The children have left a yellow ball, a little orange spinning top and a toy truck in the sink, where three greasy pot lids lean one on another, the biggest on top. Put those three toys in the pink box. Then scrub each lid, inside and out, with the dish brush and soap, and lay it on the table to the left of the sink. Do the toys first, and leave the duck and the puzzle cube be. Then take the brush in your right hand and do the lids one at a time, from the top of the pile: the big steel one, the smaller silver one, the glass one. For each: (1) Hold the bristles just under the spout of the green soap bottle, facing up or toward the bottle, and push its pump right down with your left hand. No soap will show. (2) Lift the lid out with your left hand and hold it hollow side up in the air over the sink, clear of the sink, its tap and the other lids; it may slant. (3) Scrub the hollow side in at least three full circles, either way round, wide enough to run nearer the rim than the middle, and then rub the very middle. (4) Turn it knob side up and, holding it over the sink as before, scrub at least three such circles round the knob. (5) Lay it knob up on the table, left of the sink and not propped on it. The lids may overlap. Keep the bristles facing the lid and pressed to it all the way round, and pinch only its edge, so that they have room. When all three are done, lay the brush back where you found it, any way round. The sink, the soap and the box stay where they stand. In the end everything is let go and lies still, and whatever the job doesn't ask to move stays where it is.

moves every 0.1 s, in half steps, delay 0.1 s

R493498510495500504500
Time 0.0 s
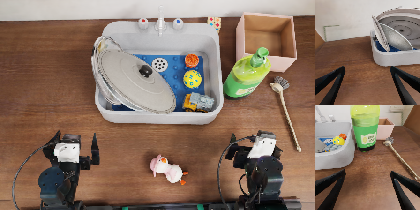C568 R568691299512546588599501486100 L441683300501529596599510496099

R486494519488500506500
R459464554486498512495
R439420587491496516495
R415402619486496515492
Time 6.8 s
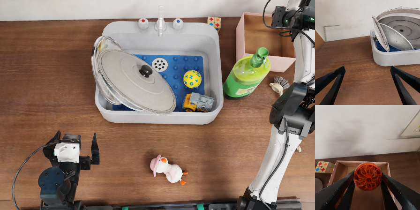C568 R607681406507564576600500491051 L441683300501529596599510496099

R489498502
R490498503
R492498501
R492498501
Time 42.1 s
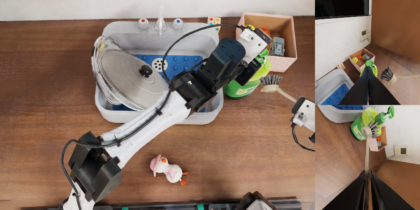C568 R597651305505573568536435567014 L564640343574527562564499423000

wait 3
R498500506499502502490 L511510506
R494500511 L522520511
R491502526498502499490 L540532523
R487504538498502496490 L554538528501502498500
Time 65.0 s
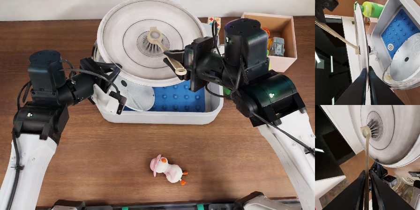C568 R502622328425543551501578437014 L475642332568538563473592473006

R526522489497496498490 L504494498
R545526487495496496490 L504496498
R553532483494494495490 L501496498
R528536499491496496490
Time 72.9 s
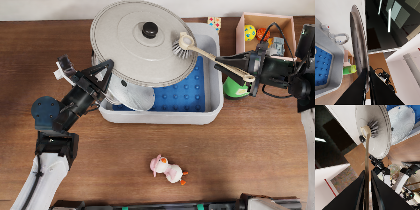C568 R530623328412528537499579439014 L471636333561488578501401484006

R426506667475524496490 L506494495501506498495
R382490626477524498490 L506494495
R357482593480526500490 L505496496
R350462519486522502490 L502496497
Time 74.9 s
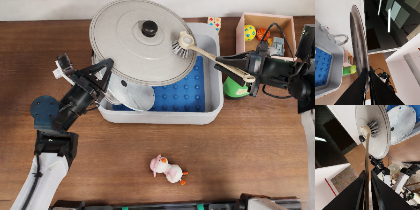C568 R530622324411527537499579439014 L471635333561488578502401484006

R427512670475524496490 L508504493498508499495
R382498626474526498490 L506504495498506499495
R357488593476526499490 L505506496
R350468522482524501490 L503506500
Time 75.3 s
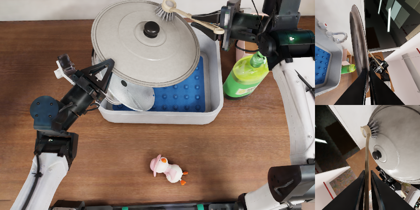C568 R515620353413529540499580440014 L472634333563487577499401485006

R352452471489520502490 L500506500
R382472414490518500490 L498508503
R405490373490512497490 L498508503
R460506337490510497490 L496508505
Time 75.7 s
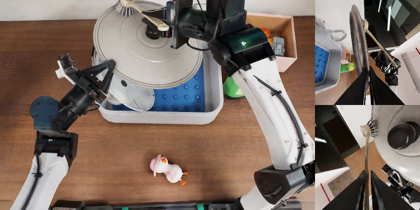C568 R488613346414529542499581442014 L473634332565487575498401485006

R499518326491508496490 L494508508500494503495
R552536339486504495490 L494508508500494503495
R587550355481502496490 L494508508500494503495
R622556392481496498490 L495508506
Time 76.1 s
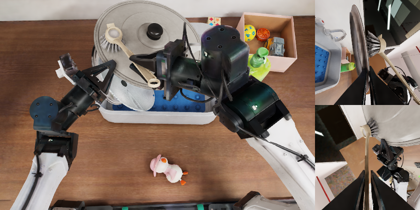C568 R487610314412527539501584445014 L473634331565487575499401484006

R640556415482488501490 L495508506
R650562478488486503490 L498508503
R647560521496480505490 L499508502
R634554579502488501490 L503510500494502498495
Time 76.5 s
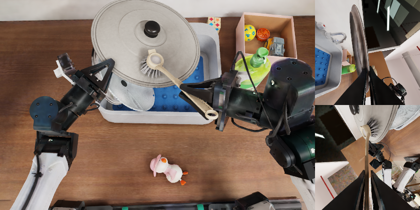C568 R509614303412527538499581441014 L472634332563486577501402482006

R620544620507496498490 L504508498494504498495
R567540663498506496490 L504504495495506496495
R526540685488514493490 L506502495495506496495
R465522676479518494490 L508500493498506496495
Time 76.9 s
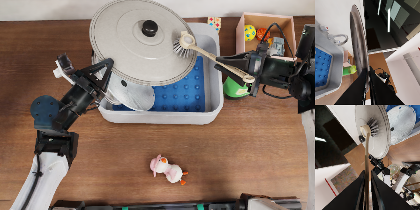C568 R530622324411528537498579438014 L471635333561488578502401483006

R425510669475524496490 L508500493500506497495
R382492626477524498490 L506500492
R357484593477526500490 L505498494
R352462521484524501490 L502498497
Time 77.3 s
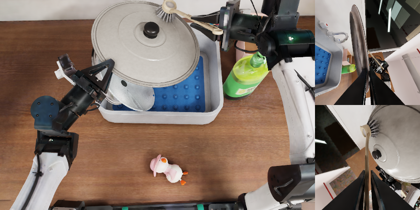C568 R515621353413530540499579439014 L472635333563488577498401486006

R356446471492522501490
R382470414493518500490
R405496373492514497490 L498498503
R462478371490506497490 L496498505
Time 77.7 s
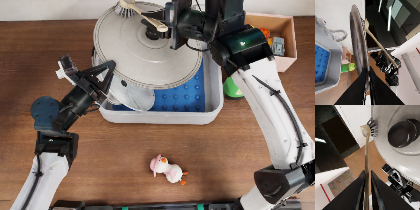C568 R487614346414529542499581441014 L473635332565487575498401486006

R502454391490500497490 L494498505502496504495
R520470447490504497490 L494498505
R519480482496508499490 L495498506
R514488495497508500490 L495498506
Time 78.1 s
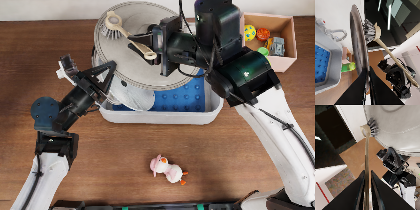C568 R483609329413531537502579439014 L473635332565487575499401484006

R514490495497508500490 L494498505
R514488495497508500490 L496498505
R514488495497508500490 L498496503
R512486497500508500490 L499494502
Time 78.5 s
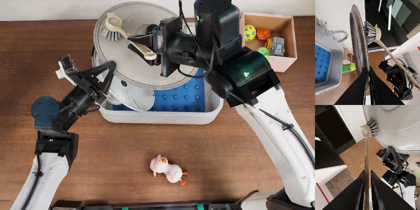C568 R483610329413532537502578438014 L473636332564488576500401485006

R511486496502506501490 L499492502
R508486499 L499492502
R506490499 L500494500
R503494500
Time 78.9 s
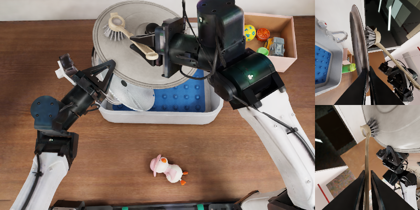C568 R485608328414532539501578437014 L473635332564488576500401484006

hold
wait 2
R509522459502496504490
R516548419503494510490
R549534392500494507490 L499506502497500498495
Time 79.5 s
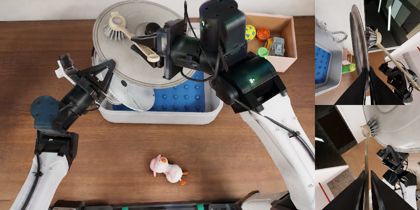C568 R485608327414531540500579439014 L473635332564488576500401484006

R575508391495494504490 L498510503
R601458406492490504490 L459516514499484492495
R615420414491486508490 L422522526501470486495
R576432462499488504490 L371540541500452477495
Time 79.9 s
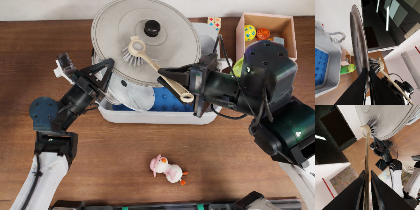C568 R502605307413528540496578438014 L471631332562482577498402479006

R531454496512490501490 L341570551492440471495
R522498514526484482490 L329592554485438471495
R536522525537482465490 L329594551482438474495
R559544527564476438490 L333586549483440480495
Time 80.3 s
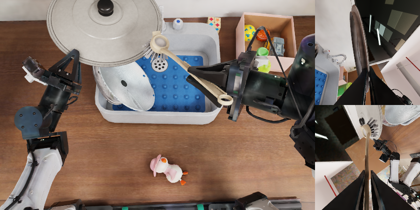C568 R512597304413529541499581441014 L447633340535471589495404471006

R573556520589468419490 L337578547483442482495
R584578518597460405490 L337582543482444487495
R592594522594456398490 L339578541484444491495
R600602518587452395490 L339574537486442495495
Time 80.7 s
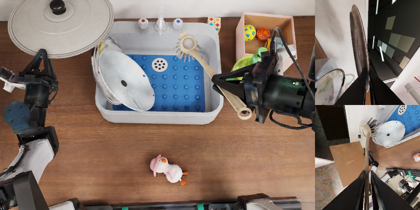C568 R526606303424548544537587468014 L420645348504478597496403478005

R606604510579448392490 L339576534486442499495
R607602501568444391490 L338582528484442501495
R607596498559440392490 L339584524483442502495
R610590498549434392490 L341586518483440502495
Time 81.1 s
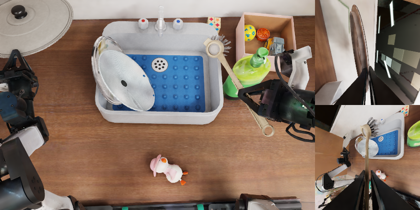C568 R541618303442564551575566504014 L398655354478485596498401484006

R614590496539432392490 L342588516485440504495
R615586497529428392490 L346594514483442502495
R616580495524426392490 L352598511483446500495
R615576494518424393490 L387596507486460499495
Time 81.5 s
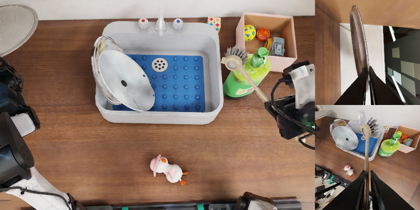C568 R559629301467576556592513537014 L373668359451491587502400491006

R616574495512422394490 L421596505488472499495
R616574500508424396490 L464590501491488498495
R615576507504426398490 L490580500493498500495
R603572513502436411490 L500556497
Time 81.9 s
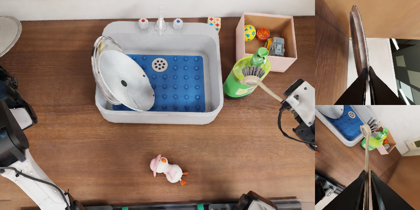C568 R580639301496580560563455563014 L358682362436495577502400496006

R588568516502446424490 L501540498496502502495
R561554516502466454490 L508518496496510499514
R536544512503484480490 L518510496492518497500
R514534511501492496490 L523528490480524487500
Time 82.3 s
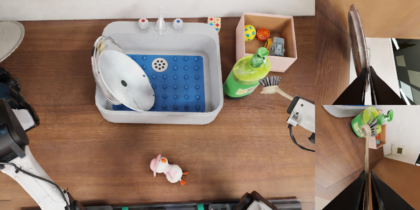C568 R595645303515573566526432569014 L359685362437495578503400496013

R502530507499496504490 L527546481468526479495
R496530505497496508490 L522552474464518475504
R496530505496496509490 L516558472462508474500
R498530506496496509490 L512560477461504473508
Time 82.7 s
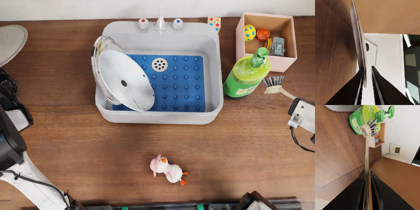C568 R597645304517572568523430568014 L360690361444514582492401512019

R497530508496496509490 L509554482462502474500
R497524508497496508490 L506542485464502475508
R498518506498498506490 L502532487467502477507
R499510504 L516530469473502479506
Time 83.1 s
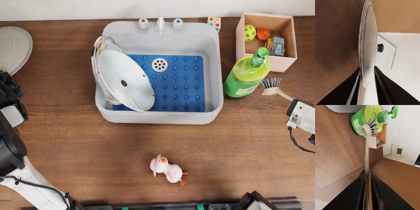C568 R596648304514573567524432569014 L362702359450544575476410536029

R500504503 L526536452478500483500
L532512444486500489500
L537494438490500493500
L537472438492502494500
